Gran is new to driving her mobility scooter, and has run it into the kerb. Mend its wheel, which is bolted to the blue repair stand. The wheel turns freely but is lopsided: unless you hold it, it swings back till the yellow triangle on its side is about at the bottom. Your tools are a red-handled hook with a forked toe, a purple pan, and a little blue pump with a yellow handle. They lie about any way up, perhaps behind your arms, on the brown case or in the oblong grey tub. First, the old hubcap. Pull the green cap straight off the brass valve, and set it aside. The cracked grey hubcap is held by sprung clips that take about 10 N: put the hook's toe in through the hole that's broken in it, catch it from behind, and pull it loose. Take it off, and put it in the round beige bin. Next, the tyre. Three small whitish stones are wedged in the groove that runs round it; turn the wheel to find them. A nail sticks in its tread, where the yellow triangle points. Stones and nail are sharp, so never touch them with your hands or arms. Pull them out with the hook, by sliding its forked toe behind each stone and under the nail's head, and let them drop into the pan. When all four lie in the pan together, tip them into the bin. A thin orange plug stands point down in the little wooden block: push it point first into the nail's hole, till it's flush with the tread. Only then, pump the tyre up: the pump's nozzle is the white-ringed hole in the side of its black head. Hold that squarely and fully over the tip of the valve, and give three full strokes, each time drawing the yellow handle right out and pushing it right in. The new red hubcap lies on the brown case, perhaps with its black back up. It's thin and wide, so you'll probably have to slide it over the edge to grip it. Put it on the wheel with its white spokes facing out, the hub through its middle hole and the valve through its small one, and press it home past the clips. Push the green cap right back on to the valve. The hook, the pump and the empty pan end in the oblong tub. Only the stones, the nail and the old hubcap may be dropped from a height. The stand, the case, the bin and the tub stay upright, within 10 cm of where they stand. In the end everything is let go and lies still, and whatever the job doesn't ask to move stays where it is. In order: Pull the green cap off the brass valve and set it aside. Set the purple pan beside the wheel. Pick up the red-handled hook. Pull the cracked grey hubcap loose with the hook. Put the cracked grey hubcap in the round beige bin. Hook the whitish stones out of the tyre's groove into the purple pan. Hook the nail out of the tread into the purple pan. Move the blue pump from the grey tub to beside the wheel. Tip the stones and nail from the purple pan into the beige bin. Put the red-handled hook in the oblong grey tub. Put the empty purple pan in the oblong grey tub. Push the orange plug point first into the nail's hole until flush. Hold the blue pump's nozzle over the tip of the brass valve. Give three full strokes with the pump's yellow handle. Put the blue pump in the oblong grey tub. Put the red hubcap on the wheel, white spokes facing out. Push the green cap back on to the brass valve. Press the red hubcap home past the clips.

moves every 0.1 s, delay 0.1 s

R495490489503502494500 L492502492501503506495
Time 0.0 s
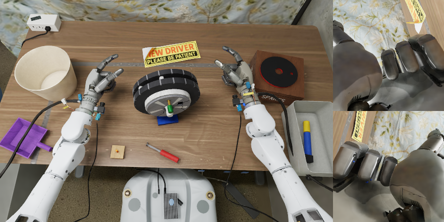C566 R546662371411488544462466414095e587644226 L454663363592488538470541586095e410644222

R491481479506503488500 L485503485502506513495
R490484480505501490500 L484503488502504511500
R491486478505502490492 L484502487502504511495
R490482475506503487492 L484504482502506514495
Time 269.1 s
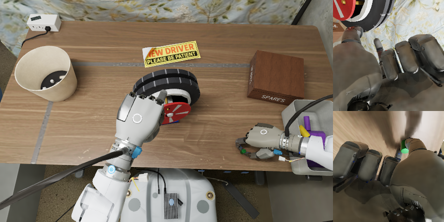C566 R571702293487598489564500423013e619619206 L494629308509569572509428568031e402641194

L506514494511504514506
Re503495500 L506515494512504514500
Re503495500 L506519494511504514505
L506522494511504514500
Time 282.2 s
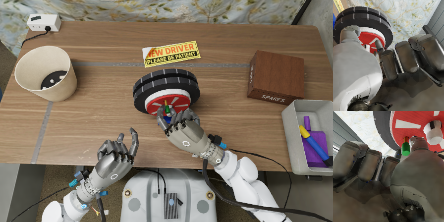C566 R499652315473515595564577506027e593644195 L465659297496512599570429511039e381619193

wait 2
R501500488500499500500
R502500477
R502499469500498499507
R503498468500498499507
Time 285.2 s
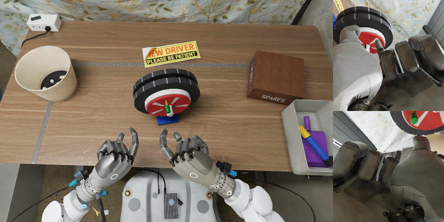C566 R502647293471515595564577507037e601635180 L465659297496512599570429511039e381619193

hold
hold
hold
hold
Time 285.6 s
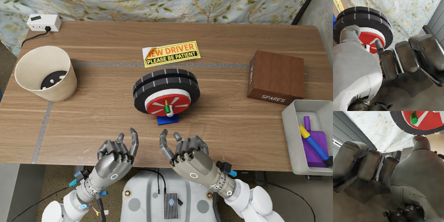C566 R502647293471515595564577507037e601635180 L465659297496512599570429511039e381619193

done
